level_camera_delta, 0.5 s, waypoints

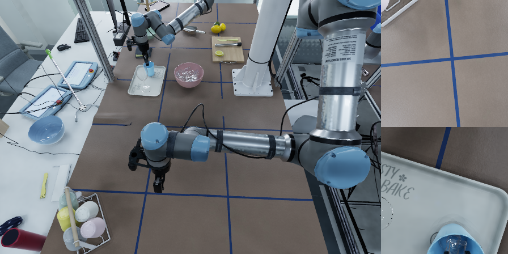R -310 913 1194, 0 100 0, -21 0 98, 22. L -116 785 312, -3 100 -1, 12 1 99, 88. Camera 1017, -1 82 58, 100 1 0

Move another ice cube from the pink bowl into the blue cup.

R502519498500500500482
